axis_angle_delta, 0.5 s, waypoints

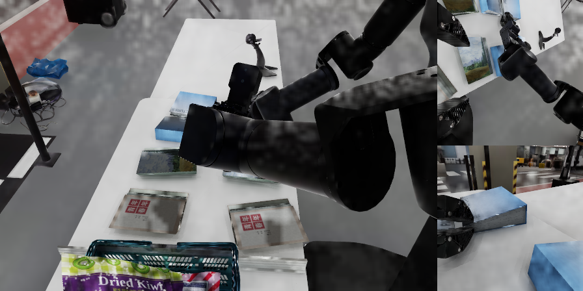R 510 -463 29, 62 -60 -50, -42 28 -86, 8. L 378 -11 280, -34 -73 -60, -91 42 1, 81. Camera 443 616 764, 2 -78 -63, -100 -3 0

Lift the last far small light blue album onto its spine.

right position: 0.4 0.8 3.5; rotation: 0.11 0.27 0.96 0.3; gripper: 2.2
left rotation: -0.03 -0.58 0.82 0.1; gripper: 8.1
